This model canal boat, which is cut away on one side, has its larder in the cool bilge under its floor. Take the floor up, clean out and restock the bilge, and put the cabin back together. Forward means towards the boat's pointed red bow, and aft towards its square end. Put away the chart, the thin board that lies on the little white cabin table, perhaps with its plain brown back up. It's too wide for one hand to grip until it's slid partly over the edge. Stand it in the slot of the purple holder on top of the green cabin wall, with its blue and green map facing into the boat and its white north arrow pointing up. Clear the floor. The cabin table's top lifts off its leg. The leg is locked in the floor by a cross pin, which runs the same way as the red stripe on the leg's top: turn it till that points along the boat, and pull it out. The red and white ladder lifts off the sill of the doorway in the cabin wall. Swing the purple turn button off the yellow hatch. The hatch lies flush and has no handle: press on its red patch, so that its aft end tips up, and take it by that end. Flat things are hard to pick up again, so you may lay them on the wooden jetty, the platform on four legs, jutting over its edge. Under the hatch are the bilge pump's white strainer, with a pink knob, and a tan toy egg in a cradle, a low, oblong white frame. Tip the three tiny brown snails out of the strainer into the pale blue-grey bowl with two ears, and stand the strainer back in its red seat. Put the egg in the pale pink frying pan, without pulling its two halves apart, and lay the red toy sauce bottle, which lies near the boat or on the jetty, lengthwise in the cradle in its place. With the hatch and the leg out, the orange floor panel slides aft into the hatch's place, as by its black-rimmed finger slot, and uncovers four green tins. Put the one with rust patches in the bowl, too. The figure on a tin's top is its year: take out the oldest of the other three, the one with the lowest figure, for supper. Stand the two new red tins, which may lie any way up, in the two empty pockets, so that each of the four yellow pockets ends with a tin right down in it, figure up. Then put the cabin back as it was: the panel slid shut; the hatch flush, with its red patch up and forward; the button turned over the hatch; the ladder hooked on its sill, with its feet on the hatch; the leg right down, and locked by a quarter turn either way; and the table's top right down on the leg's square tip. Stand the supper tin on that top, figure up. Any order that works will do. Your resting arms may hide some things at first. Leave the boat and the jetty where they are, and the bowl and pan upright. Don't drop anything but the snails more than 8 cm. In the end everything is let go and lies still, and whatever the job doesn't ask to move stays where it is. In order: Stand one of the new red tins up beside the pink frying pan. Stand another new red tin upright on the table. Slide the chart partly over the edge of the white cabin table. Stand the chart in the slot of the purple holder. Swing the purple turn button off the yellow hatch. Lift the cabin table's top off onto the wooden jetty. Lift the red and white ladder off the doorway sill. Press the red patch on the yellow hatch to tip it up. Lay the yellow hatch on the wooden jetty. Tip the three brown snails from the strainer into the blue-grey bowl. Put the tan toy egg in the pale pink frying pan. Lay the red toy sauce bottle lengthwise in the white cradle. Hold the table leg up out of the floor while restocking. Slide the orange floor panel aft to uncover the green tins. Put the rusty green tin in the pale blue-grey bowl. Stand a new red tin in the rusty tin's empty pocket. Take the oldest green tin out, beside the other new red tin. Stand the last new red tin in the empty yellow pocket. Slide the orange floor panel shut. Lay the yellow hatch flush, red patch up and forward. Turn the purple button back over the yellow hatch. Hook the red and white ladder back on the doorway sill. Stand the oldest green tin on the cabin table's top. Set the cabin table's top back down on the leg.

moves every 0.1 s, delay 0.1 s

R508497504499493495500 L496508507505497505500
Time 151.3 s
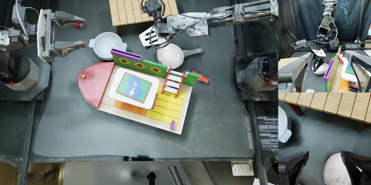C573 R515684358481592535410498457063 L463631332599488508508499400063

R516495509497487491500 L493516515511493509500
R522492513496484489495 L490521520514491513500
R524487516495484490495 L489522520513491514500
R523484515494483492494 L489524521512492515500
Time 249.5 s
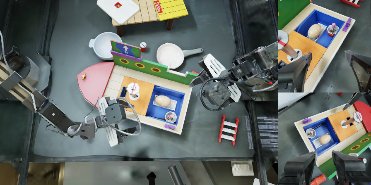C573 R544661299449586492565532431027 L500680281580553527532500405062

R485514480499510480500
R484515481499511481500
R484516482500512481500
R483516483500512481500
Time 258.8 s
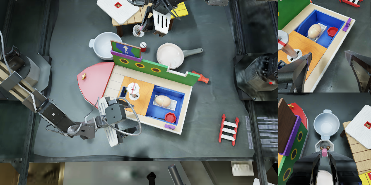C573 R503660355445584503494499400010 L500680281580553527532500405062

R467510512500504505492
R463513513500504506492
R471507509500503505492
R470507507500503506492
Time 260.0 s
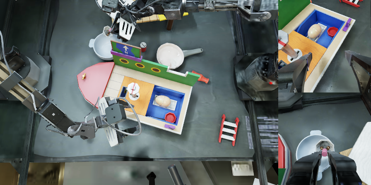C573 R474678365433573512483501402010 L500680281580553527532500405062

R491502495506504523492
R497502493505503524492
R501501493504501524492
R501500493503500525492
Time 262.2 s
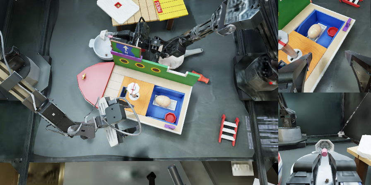C573 R473684362403496523477499403010 L500680281580553527532500405062

R500495499
R500495500
R499496500
R500498500
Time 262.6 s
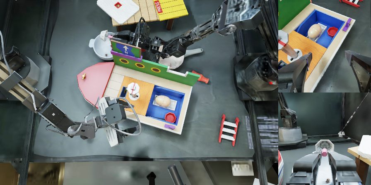C573 R473684361403496523477499403010 L500680281580553527532500405062

hold
hold
hold
hold
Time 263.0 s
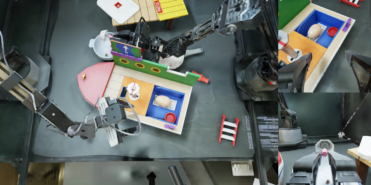C573 R473683361403495523477499403010 L500680281580553527532500405062

hold
R499498501499500492492
R497497502497500485492
R496495503495500480492
R497496504495500478492
R497495506495501477492
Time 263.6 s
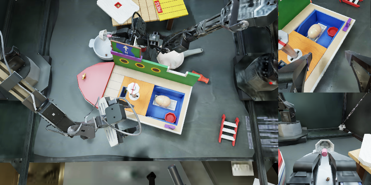C573 R472682361403514522478499402010 L500680281580553527532500405062

R496492509495501478492
R495491510496501478492
R495489510497501478492
R496488511497501478492
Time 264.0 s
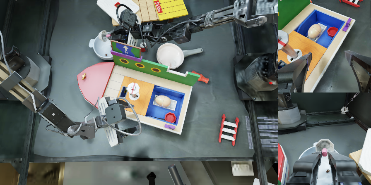C573 R471682361411542520478500402010 L500680281580553527532500405062

R496486510497500478492
R499485509496498479492
R501483508494497480492
R515476505493496483492
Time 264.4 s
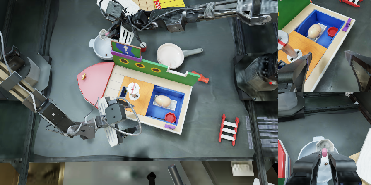C573 R471679362426565516481503402010 L500680281580553527532500405062

R527471503494495485492
R540464500496496490492
R548458497498497493492
R554460493499497494492
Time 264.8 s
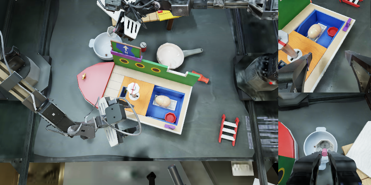C573 R482670360438578507488500401010 L500680281580553527532500405062

R556464491499496494492
R549473490499496494492
R542479489499496494492
R537484488498497494492
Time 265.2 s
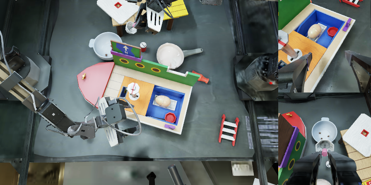C573 R499656356442582504493500400010 L500680281580553527532500405062

R525491492499498496492
R523492489499497495492
R525491484499496494492
R529489478499494493492
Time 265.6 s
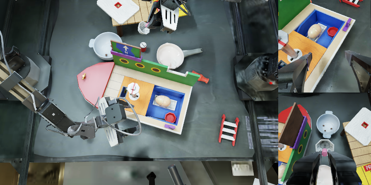C573 R510651352446584502496500400010 L500680281580553527532500405062

R520494482499495494492
R520495481500495494492
R522496477500494492492
R526493472499493491492
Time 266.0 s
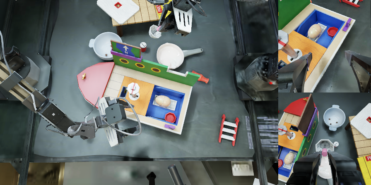C573 R518646345451587499503500400010 L500680281580553527532500405062

R518497479499495493492
R514501477499495493492
R513503470499494491492
R515503462500492490492
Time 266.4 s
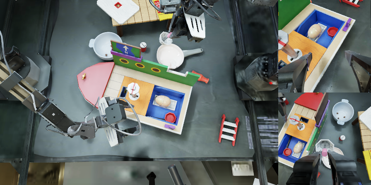C573 R526643336456590495510499400010 L500680281580553527532500405062

R510503472500494492492
R504504472500494492492
R500507469500494492492
R498508461500493491492
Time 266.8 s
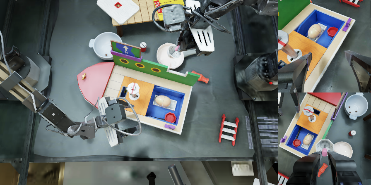C573 R531643325465593492517498402010 L500680281580553527532500405062

R496509470500494492492
R495510470501495492492
R494512467502495491492
R494513460503494491492
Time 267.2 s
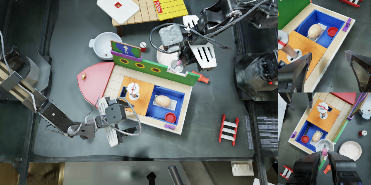C573 R531644313472596491524497403010 L500680281580553527532500405062

R495511469502495493492
R495515472503495493492
R494521470503495491492
R495525464504494490492
